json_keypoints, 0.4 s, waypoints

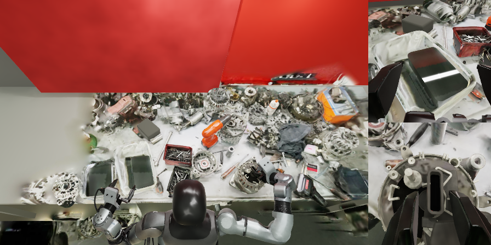R 233 -315 161, 52 37 -77, 58 -81 0, 29. L 154 287 183, 90 -32 -29, -33 -94 4, 82. Camera -81 43 1098, 52 -1 -85, 2 -100 2
{"right": {"points": [171.5, -359.9, 253.4, 219.0, -295.3, 160.8, 247.8, -335.2, 160.8]}, "left": {"points": [45.6, 325.5, 217.1, 137.2, 238.6, 184.7, 170.4, 334.8, 180.6]}}

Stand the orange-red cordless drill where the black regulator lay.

{"right": {"points": [168.9, -367.6, 276.0, 214.3, -299.0, 184.0, 247.9, -345.6, 183.8]}}
